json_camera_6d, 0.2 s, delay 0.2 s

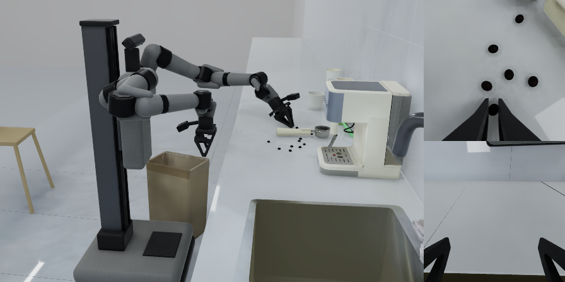R -23 34 1621, 0 94 33, 13 -33 94, 89. L 341 -70 1823, 55 82 -12, -59 29 -75, 9. Camera 573, 0 -94 -34
{"right": {"position": [-0.023, 0.034, 1.621], "rotation": [-0.991, -0.045, 0.125, 0.133, -0.326, 0.936], "gripper": 0.089}, "left": {"position": [0.341, -0.070, 1.823], "rotation": [0.584, -0.487, -0.649, -0.593, 0.289, -0.751], "gripper": 0.009}}

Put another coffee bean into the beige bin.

{"right": {"position": [-0.023, 0.034, 1.621], "rotation": [-0.991, -0.045, 0.125, 0.133, -0.326, 0.936], "gripper": 0.089}, "left": {"position": [0.340, -0.070, 1.821], "rotation": [0.590, -0.483, -0.648, -0.596, 0.281, -0.752], "gripper": 0.003}}
